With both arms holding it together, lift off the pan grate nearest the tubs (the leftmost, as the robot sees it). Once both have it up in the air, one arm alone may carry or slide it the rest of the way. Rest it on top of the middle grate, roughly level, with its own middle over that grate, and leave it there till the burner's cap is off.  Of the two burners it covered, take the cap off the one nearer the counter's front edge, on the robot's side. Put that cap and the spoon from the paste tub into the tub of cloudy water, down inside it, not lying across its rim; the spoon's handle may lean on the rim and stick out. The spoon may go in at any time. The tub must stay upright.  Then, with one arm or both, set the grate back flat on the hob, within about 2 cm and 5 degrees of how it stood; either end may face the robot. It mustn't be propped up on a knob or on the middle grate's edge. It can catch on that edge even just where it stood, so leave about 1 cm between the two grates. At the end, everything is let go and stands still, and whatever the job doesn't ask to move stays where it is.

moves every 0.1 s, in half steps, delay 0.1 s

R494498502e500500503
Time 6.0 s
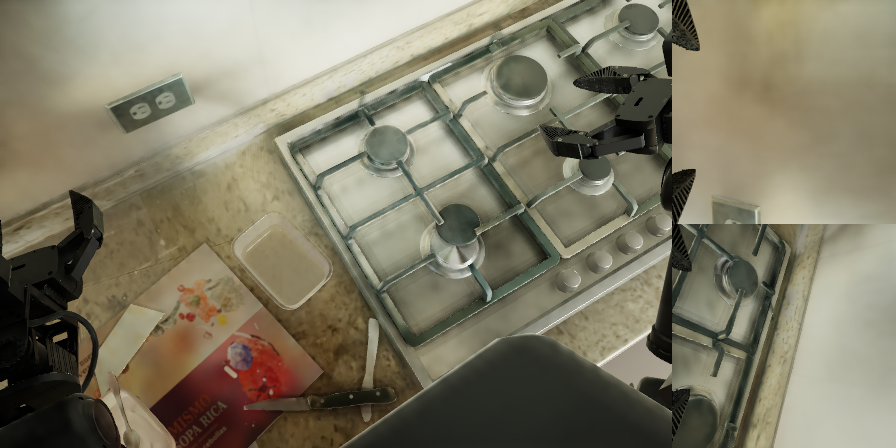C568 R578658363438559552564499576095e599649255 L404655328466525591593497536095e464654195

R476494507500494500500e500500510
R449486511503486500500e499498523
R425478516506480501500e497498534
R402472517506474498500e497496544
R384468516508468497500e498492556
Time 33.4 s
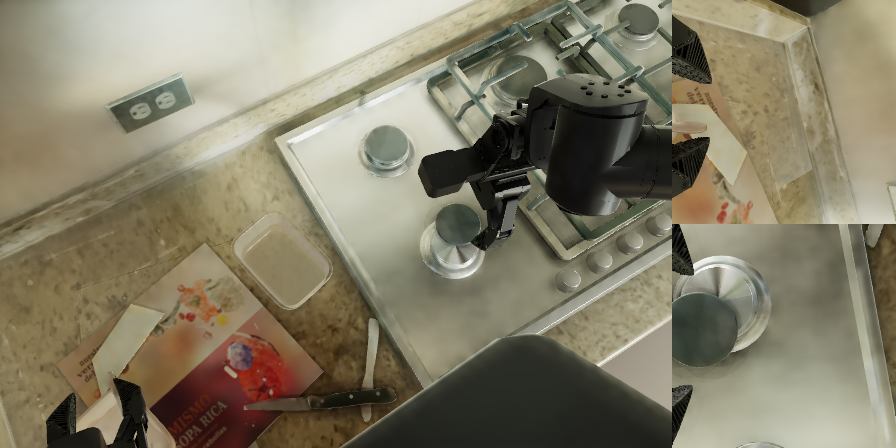C568 R553696332486599495470500595090e628602299 L423679267456554572590523537049e478633142

R502516499
R500514500
R501512502
R501512502
R503512500
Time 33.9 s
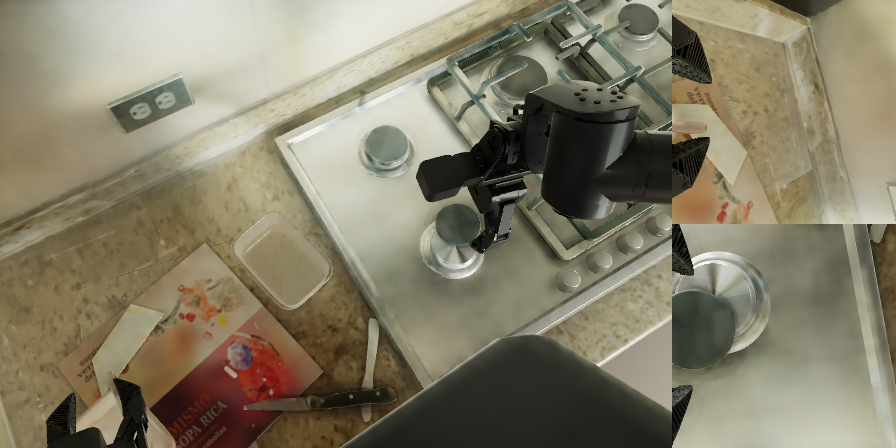C568 R553698332486599495470500595090e628603298 L423679267456554572590523537049e478633142

R502512499
R502512499
R500512500
R503512500
R503512500
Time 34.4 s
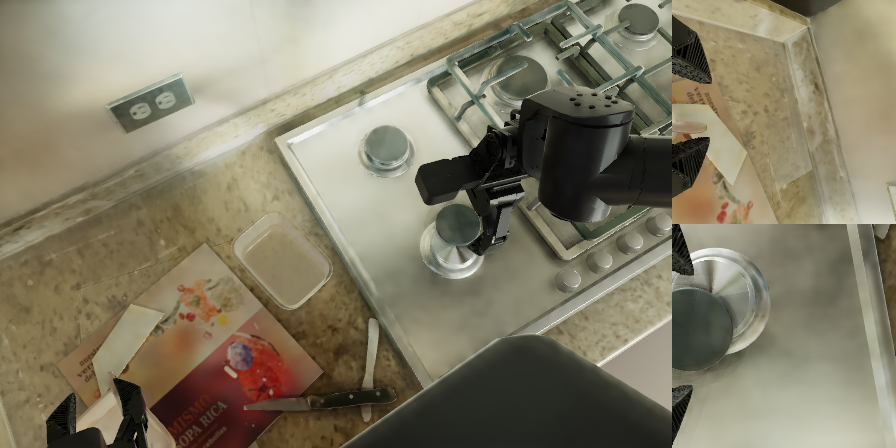C568 R553701332486599495470500595090e627605298 L423679267456554572590523537049e478633142

R503512500
R500512500
R500508500
hold
hold
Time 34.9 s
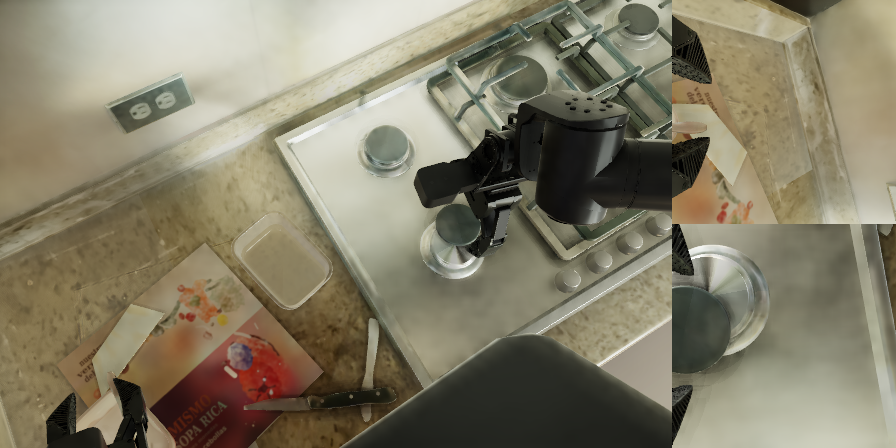C568 R553703332486599495470500595090e627606298 L423679267456554572590523537049e478633142

hold
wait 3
R500500500500500500468
R500500500500500500468
R500500500500500500472
R501502502502500499483
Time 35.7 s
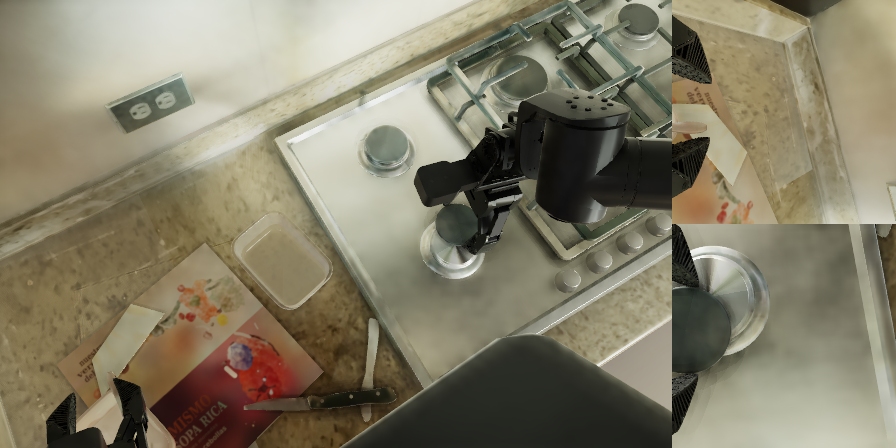C568 R553702332486599495470501595075e627605298 L423679267456554572590523537049e478633142

R503502500502500499484
R503502500502500499484
R504502499500500500484
R504502499
R504502499
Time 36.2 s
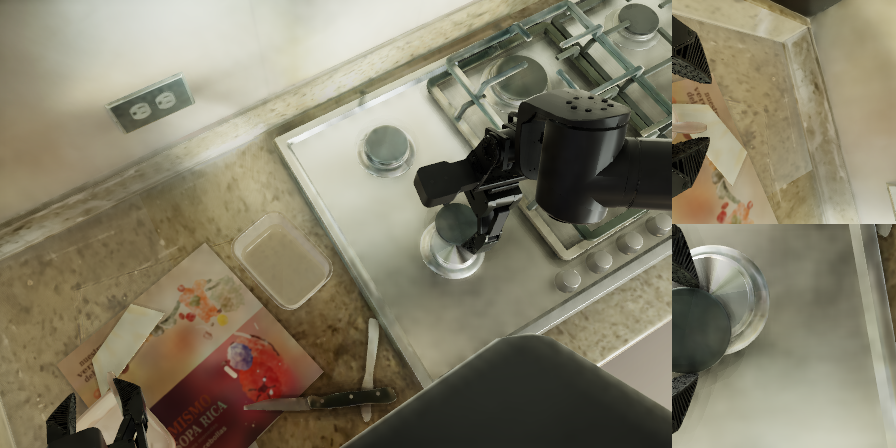C568 R553702332486599495469500595075e627605298 L423679267456554572590523537049e478633142

R504502499
R504502499
R504502499
R504502499
R504502499
R504502499
R482468495500502497490
R461436490
R420418488
R410422487
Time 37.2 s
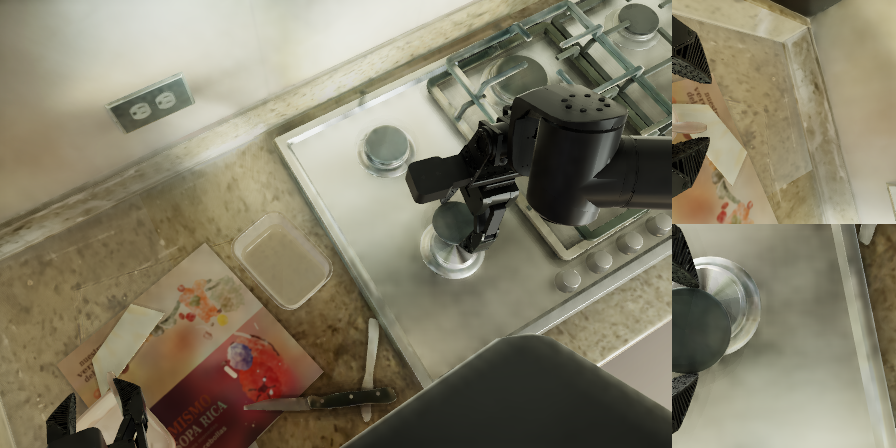C568 R549695330489599495471502596075e625606300 L423679267456554572590523537049e478633142

R434452490
R468480500
R497496502
hold
hold
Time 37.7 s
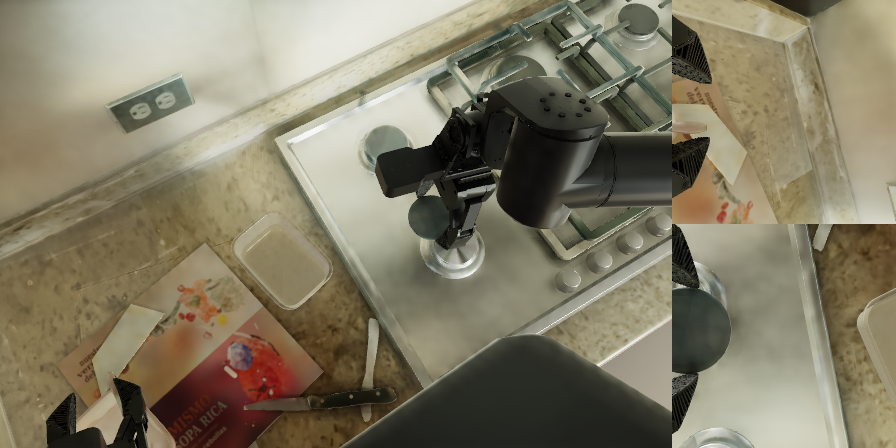C568 R540688329487599496470500595075e617609305 L423679267456554572590523537049e478633142

R483500497498498501490e489506505
R445510488493492505490e463520516
R392516478491482509490e426532530
R348516468491470511490e391536543
R319506461494460509490e361526549
R315496456499456506490e341506548
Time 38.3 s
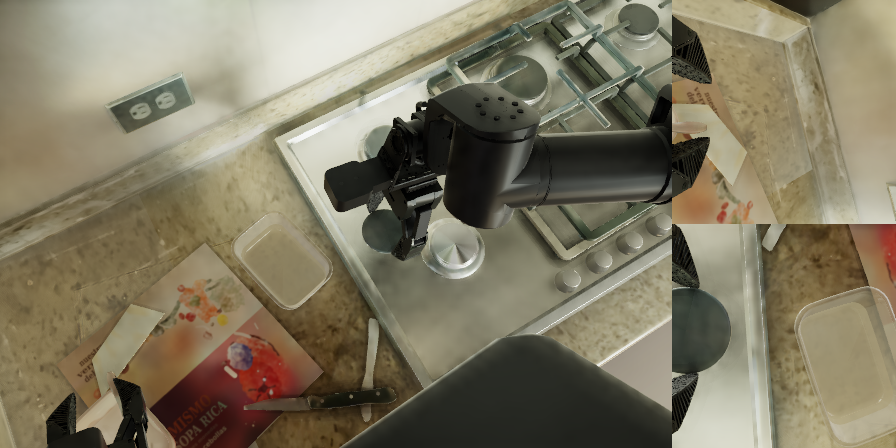C568 R517692323484598487456505590075e602614310 L423679267456554572590523537049e478633142

R329486462507454500490e339484542
R357480471512456496490e353468530
R392478483515464497490e383464519
R434482493510478498490e428472509
R473490500506492498490e468486503
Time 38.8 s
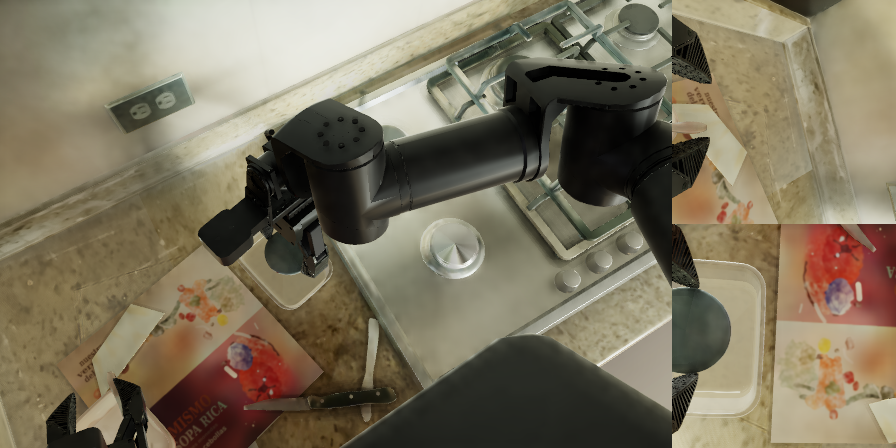C568 R483689315490599488428501569075e570611318 L423679267456554572590523537049e478633142

R494496502
hold
hold
hold
R499512498
R499524496
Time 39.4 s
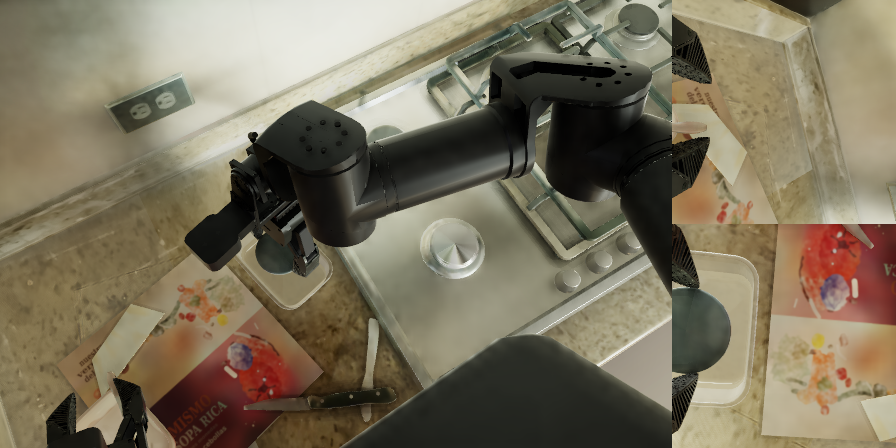C568 R481689315490599490426500568075e566610318 L423679267456554572590523537049e478633142

R504532495
R502522496
R502520499
R500520500
R502524499
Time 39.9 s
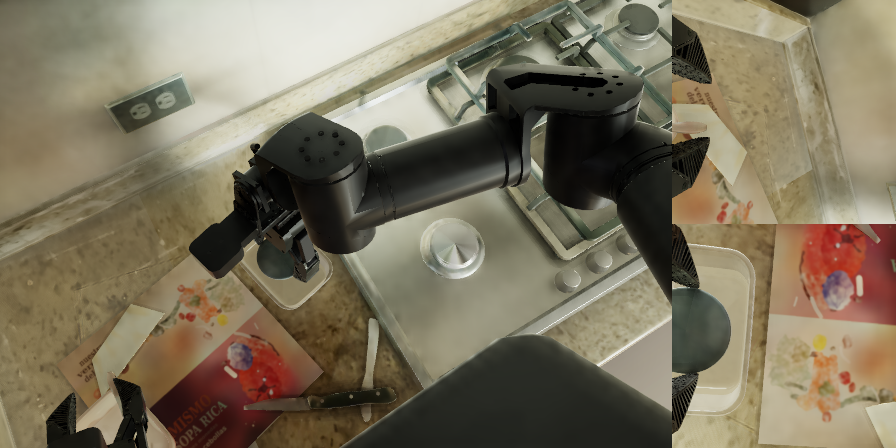C568 R481695315491599490426500568075e566612317 L423679267456554572590523537049e478633142

R502522499
R502520499
R500516500
R500516500
R500514500
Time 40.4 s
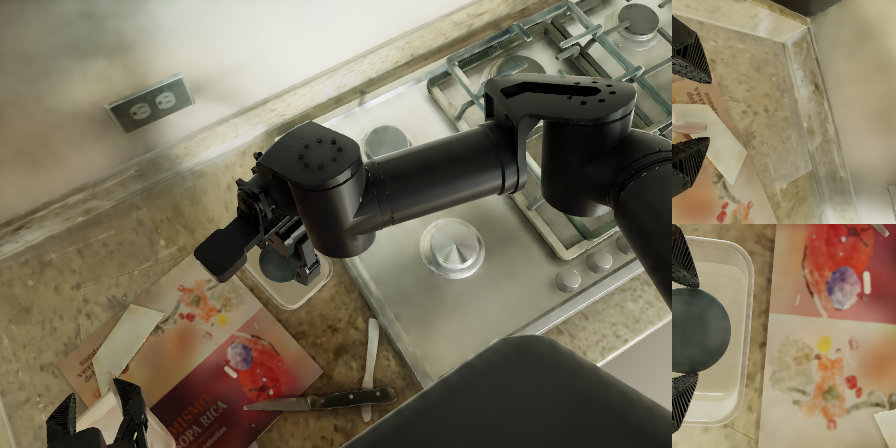C568 R481699314491599490426500568075e566614316 L423679267456554572590523537049e478633142

R502514499
R500512500
R500512500
R500512500
R502512499
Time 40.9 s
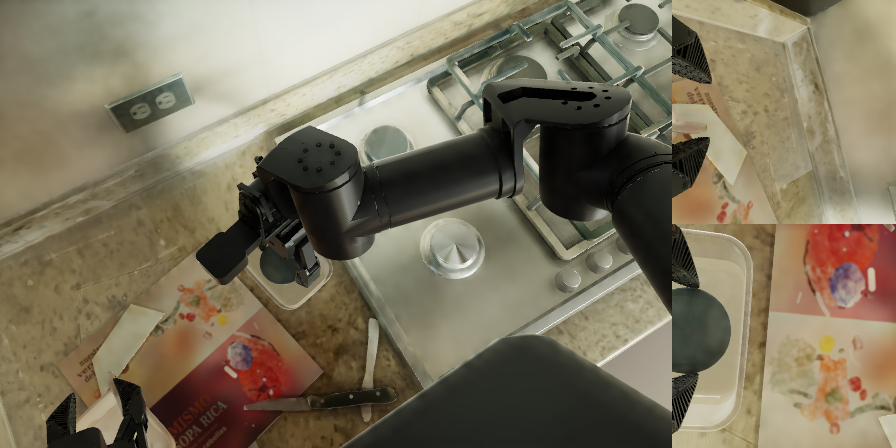C568 R481702315491599490426500568075e566615315 L423679267456554572590523537049e478633142

R502512499
R500512500
R500512500
R500512500
R502512499
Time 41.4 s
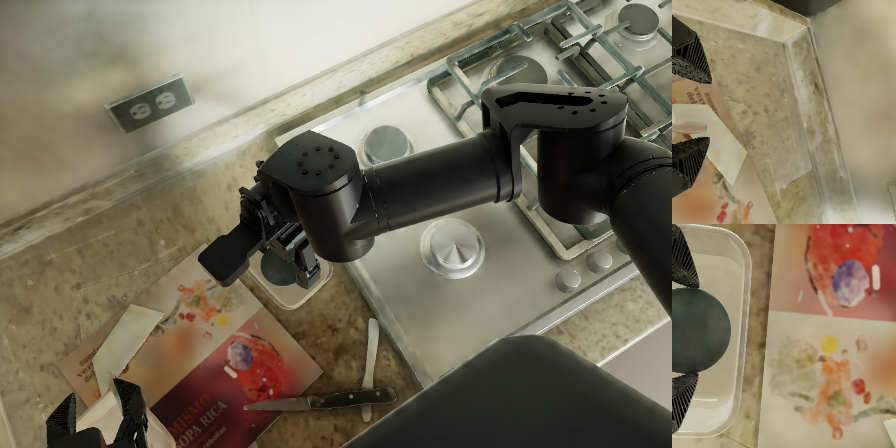C568 R481704314491599490426500568075e565616315 L423679267456554572590523537049e478633142

R502510499
R500506500
hold
hold
hold
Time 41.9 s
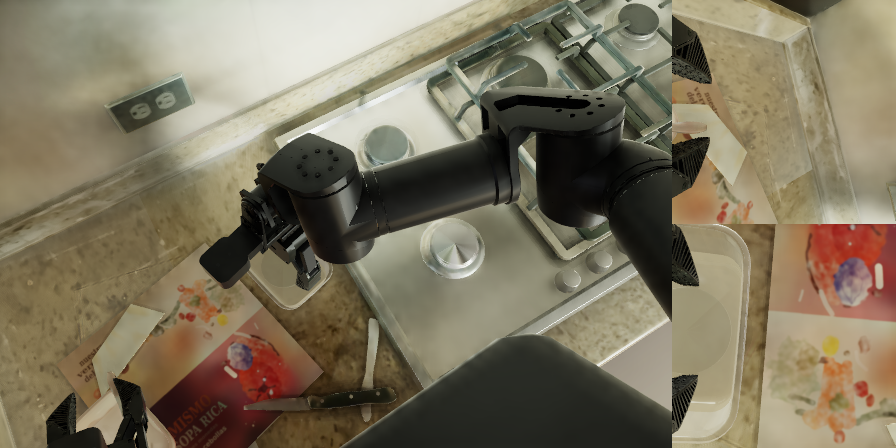C568 R481705314491599490426500568075e565617314 L423679267456554572590523537049e478633142

R500500500500500500514
R500500500500500500506
hold
hold
hold
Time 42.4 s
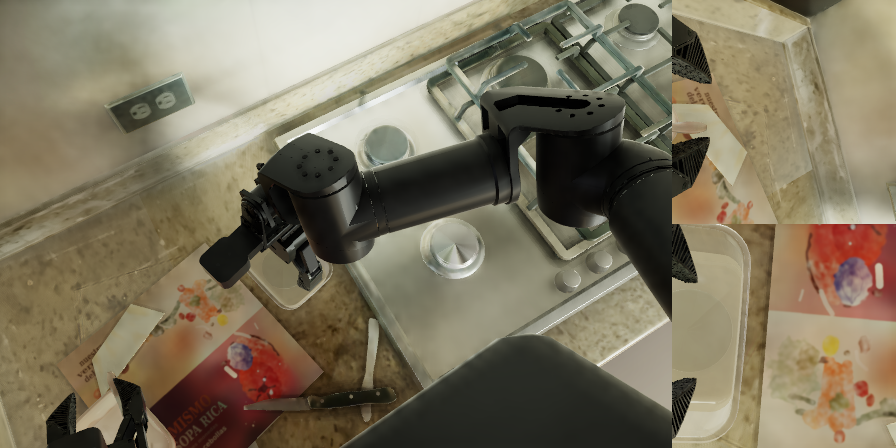C568 R481705314491599490426500568081e566616315 L423679267456554572590523537049e478633142

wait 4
R500460500
R503418500
R511400512
R522406521
R546418534
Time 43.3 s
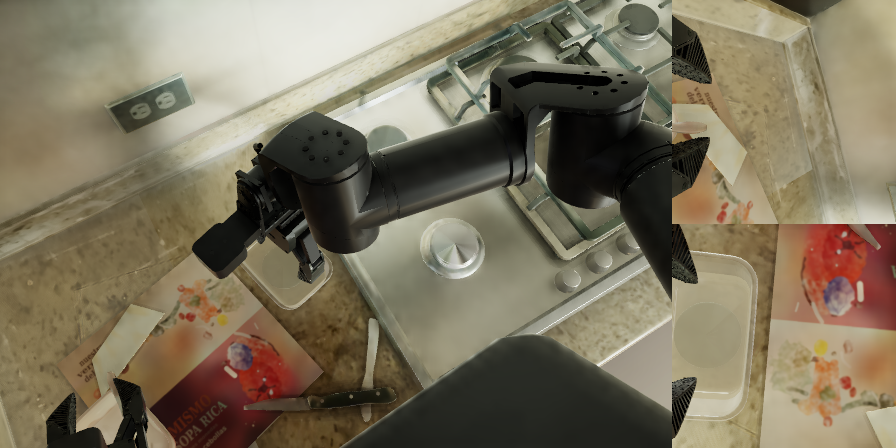C568 R483691314491599489426501567080e569611318 L423679267456554572590523537049e478633142

R560426541
R571432545
R573432544
R545458529
R516484516
